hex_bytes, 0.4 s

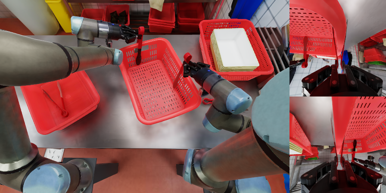R 198 547 428, -34 41 85, -94 -7 -34, 21. L -41 543 617, 87 41 27, -33 7 94, 19. Camera 749, -1 91 42, 100 1 0

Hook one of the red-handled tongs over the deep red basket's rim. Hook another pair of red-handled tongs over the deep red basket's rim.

80980B8058048197F76E380E8008008068097F36ED
